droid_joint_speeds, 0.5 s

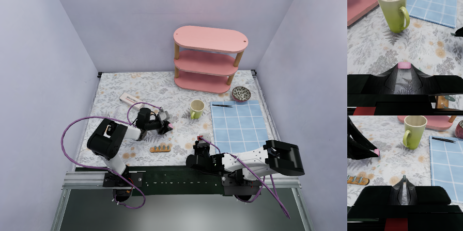R joints 83 74 25 -3 66 51, 173 -89 70, 94 13 -32, 13 -99 0, 6. L joints -23 97 31 37 43 20, 296 61 38, 32 -88 -36, -94 -34 1, 36. Camera -177 29 949, 51 1 -86, 0 -100 -1

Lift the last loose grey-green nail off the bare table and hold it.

[-0.56, -0.48, -0.08, 0.27, -1.07, -0.93, 0.98, 0.07, -0.18, 0.34, -0.66, 0.26, 0.20, 0.71]
